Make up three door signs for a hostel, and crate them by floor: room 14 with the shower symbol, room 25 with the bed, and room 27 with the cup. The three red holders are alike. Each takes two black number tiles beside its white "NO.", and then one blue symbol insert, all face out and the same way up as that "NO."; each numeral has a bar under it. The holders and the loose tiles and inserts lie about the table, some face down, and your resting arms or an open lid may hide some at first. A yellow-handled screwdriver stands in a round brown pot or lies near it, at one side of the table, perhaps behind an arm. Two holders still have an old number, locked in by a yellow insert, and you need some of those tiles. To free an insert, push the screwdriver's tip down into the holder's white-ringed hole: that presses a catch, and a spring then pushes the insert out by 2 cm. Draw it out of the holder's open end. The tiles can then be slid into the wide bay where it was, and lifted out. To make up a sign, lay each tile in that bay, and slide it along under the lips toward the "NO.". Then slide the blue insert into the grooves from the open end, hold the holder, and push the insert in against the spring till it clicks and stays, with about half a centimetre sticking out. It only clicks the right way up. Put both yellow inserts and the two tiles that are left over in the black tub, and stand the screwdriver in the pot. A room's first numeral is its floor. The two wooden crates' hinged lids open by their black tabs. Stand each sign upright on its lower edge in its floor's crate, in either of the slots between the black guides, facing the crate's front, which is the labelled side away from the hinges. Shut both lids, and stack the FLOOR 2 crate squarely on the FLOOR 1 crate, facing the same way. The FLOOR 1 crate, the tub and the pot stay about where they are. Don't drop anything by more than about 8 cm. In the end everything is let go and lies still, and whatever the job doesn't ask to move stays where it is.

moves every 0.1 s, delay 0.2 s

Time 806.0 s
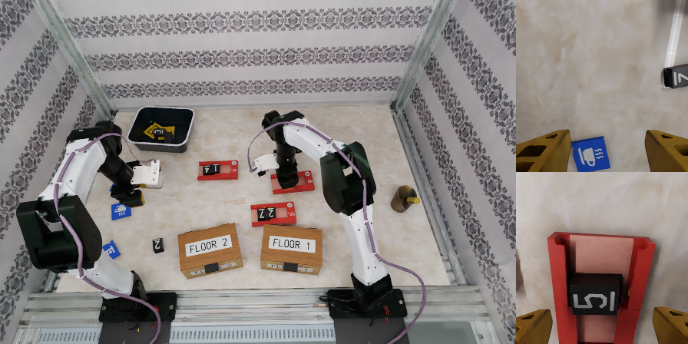C556 R517713383501600498482502598062 L413690355520598501507500400046

R498501502502503502500
R499503500501503501500
R501506498
R501506498500502501500
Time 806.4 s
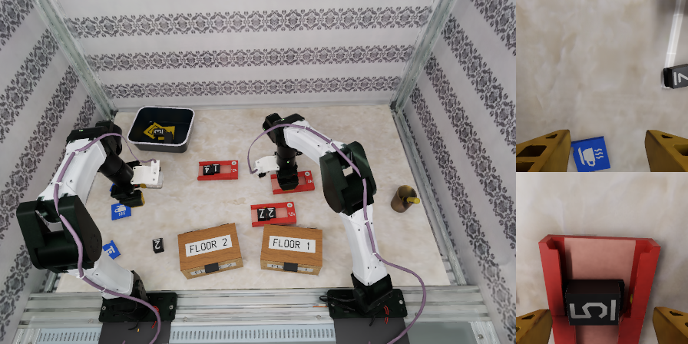C556 R517715383501600499483501599062 L413690355520598501507500400046

R500503499
hold
R499499501
hold
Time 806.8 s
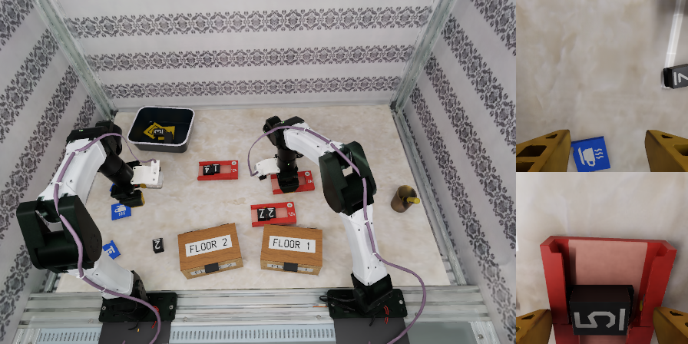C556 R518717382501600498484502599062 L413690355520598501507500400046

hold
hold
hold
hold
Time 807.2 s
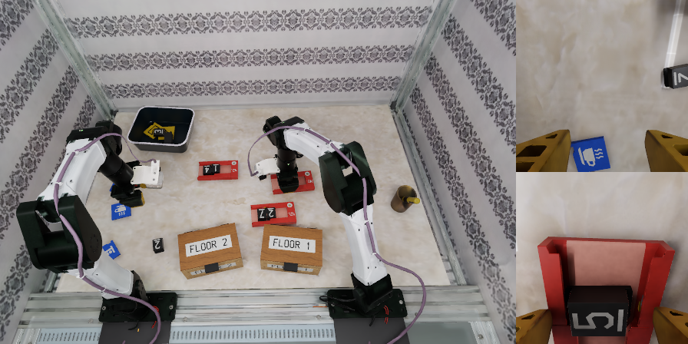C556 R517717382501600498484502599062 L413690355520598501507500400046

hold
hold
hold
hold
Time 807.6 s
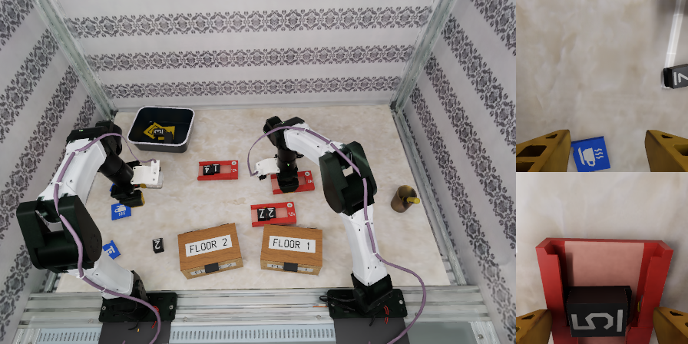C556 R517717382501600499485501599062 L413690355520598501507500400046

hold
R500498500500500500465
R499498500500500500465
R499499498499500500482
R499499498499499500495
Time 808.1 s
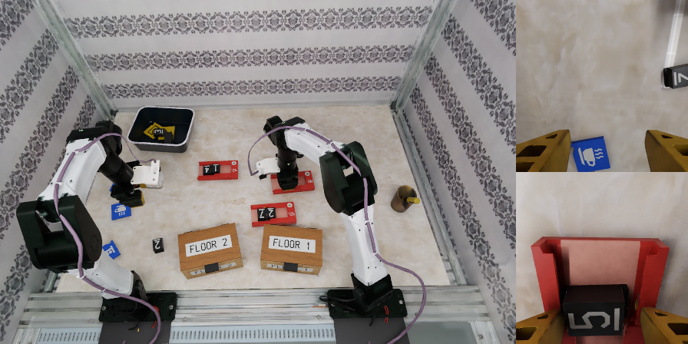C556 R518717383501600499486501599033 L413690355520598501507500400046

R499498498499499500495
R499498498500499500495
R495499497499500500504
R492499497
R490499497499502500500
R488499497
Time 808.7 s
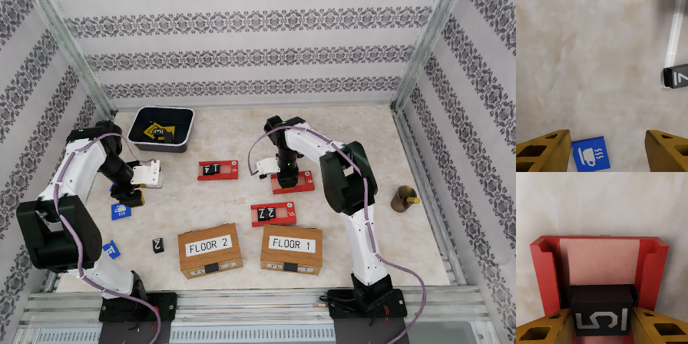C556 R518717383501600499486501599034 L413690355520598501507500400046

R488499497
R490499499
R493500499
R494496500
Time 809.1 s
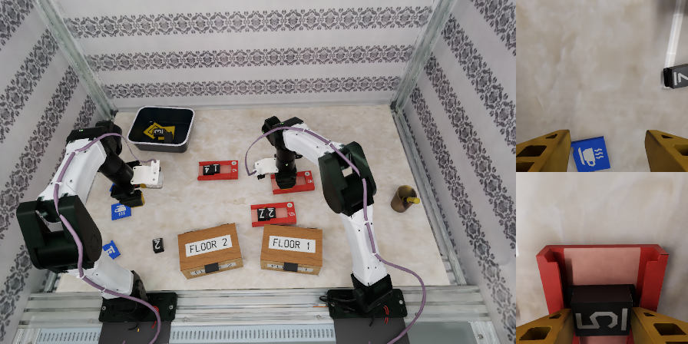C556 R516716382501600499488501599034 L413690355520598501507500400046

R494493500
R494494500
R495496500
R495499499
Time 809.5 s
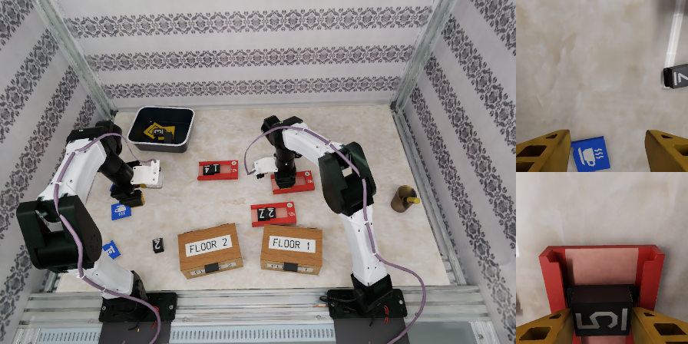C556 R516715382501600499488501599034 L413690355520598501507500400046

R495499499
R495499500
R494499500
R495500500
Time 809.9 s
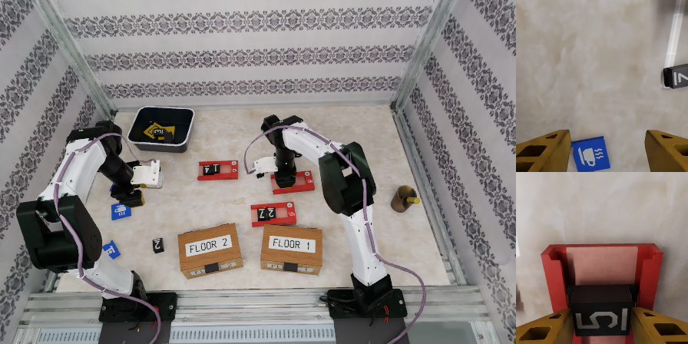C556 R516715382501600499488501599034 L413690355520598501507500400046

R496502498
R499505498
R500505498
R500505499
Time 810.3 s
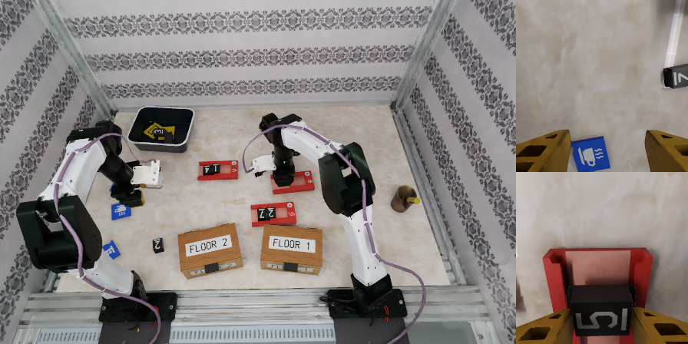C556 R515713382500600500488500599034 L413690355520598501507500400046

R500505500
R500504500
hold
hold
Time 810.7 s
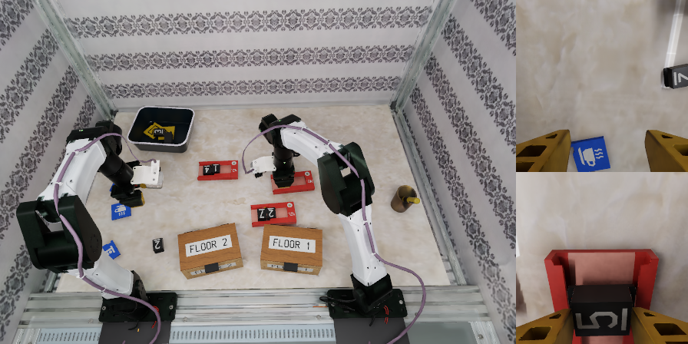C556 R515715382501600499488501599034 L413690355520598501507500400046

hold
hold
R503491495498501499500 L501501492500499498516
R506482490496500498500 L502502484501498495516
R508469491497500498500 L502504469501496493509
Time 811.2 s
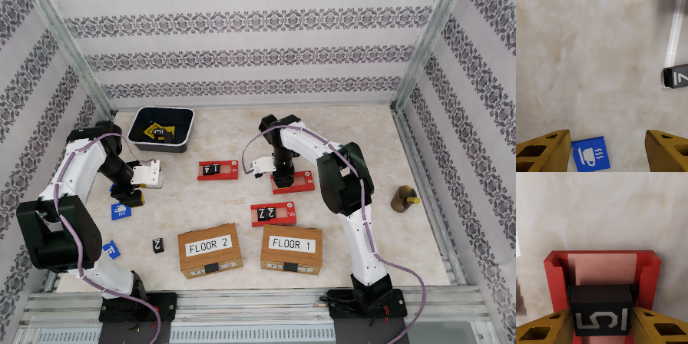C556 R515715382501600498488502599034 L413690355520598501507500400049

R511461493 L503503461503495491500
R512457495500499500500 L504500462505496490500
R524460492502498501500 L503503463507495490500
R535464487504497502500 L502507463508493490500
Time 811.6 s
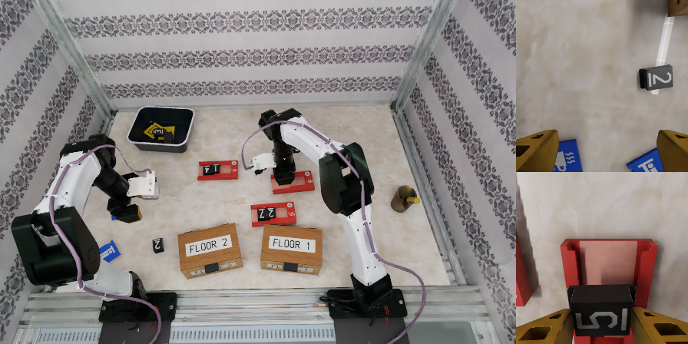C556 R515707381502600496488504599034 L412693343525597500514497401061

R538467487505498502500 L502508468508494491500
R541470486505497502500 L506515480507495493500
R539477485505496502500 L510522490506496493500
R541484481504496501500 L512529493505495494500
